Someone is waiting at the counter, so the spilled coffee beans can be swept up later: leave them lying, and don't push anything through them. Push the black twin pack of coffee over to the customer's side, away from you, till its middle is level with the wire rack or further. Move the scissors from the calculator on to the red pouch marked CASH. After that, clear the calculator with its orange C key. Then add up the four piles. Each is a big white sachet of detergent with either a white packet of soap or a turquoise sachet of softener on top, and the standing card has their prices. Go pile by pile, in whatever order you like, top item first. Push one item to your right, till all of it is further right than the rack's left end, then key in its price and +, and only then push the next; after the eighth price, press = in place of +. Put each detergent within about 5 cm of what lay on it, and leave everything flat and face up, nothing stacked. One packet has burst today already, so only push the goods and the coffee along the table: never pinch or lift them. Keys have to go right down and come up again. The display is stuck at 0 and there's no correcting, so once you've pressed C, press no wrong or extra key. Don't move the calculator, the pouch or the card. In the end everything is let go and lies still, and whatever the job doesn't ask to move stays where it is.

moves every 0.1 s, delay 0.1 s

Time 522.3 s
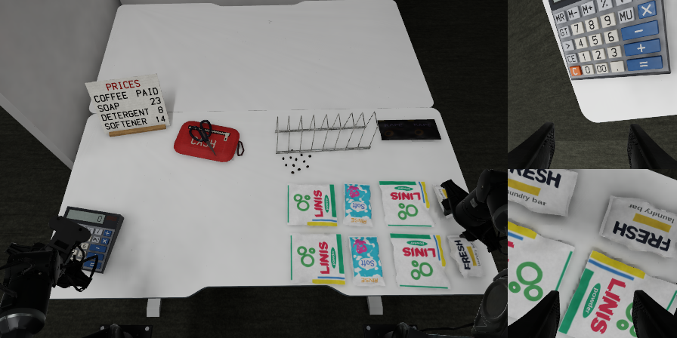C561 R619683312521598507533500406051 L390678290458587524581549466052

L502501498
hold
hold
hold
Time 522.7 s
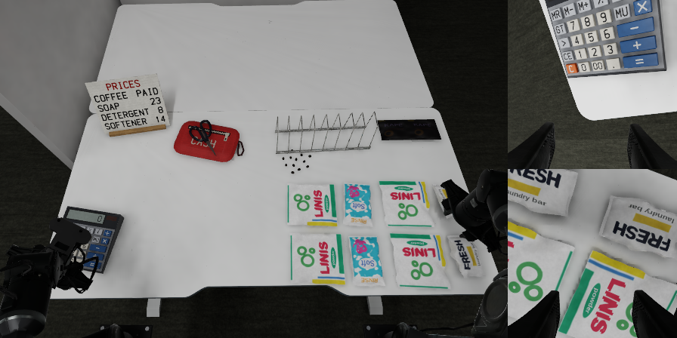C561 R619683312521598507533500406051 L391679289458588523581548466052

hold
hold
hold
hold
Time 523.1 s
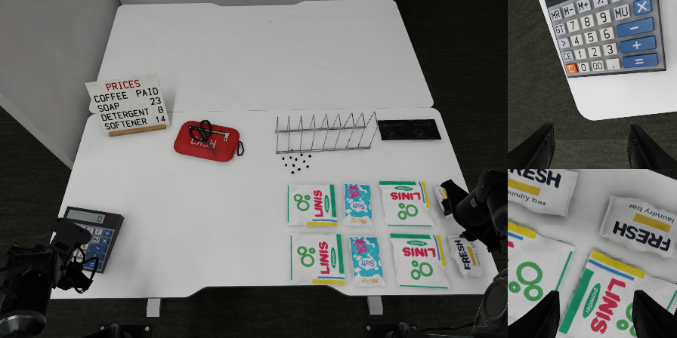C561 R619683312521598507533500406051 L391679289458588523581548466052

hold
hold
hold
hold
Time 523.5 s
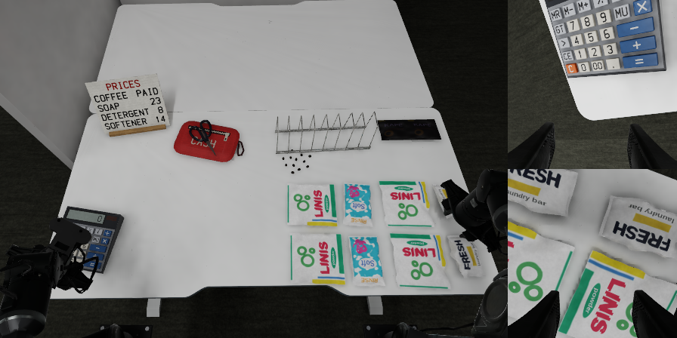C561 R619683312521598507533500406051 L391679289458588523581548466052

hold
hold
hold
hold
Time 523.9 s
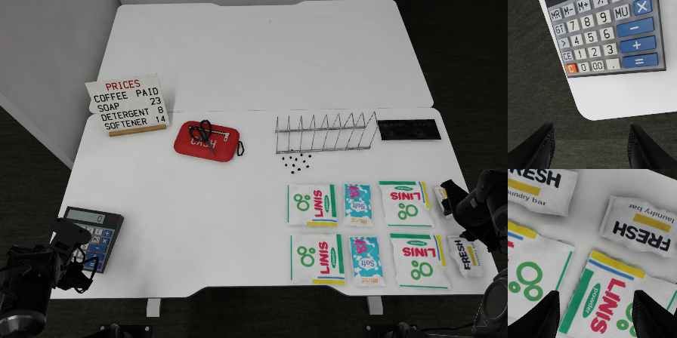C561 R619683312521598507533500406051 L391679289458588523581548466052

done
